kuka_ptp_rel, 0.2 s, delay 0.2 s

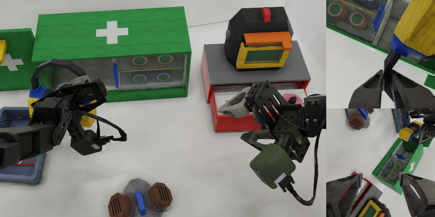R joints 33 -38 56 24 31 -127, 219 -97 273, 44 56 -71, 41 58 71, 68. L joints -16 -11 60 -9 -25 160, 375 194 230, 88 -20 -43, 2 92 -38, 7. Camera -104 59 826, 55 -4 -83, -7 -100 0

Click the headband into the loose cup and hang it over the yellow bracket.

R: PTP_REL {A1 -0.02, A2 0.00, A3 0.00, A4 0.04, A5 0.00, A6 -0.11}
R: GRIP(69.6)
L: PTP_REL {A1 11.03, A2 11.27, A3 -1.17, A4 7.75, A5 -17.80, A6 -2.98}
L: GRIP(0.0)
